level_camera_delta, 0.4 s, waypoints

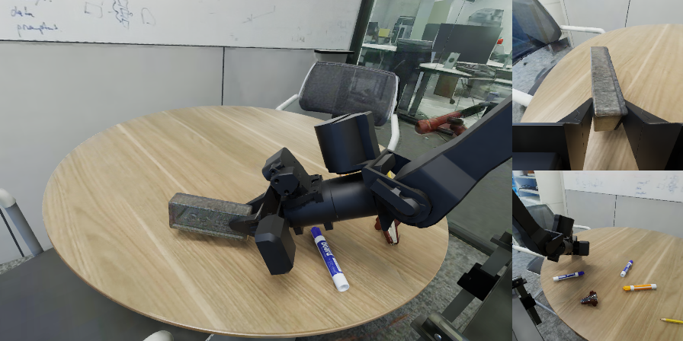R 2 270 308, -85 48 20, 24 3 97, 26. Camera 329, 5 51 86, 100 -10 0

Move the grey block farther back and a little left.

R411499543501518499474
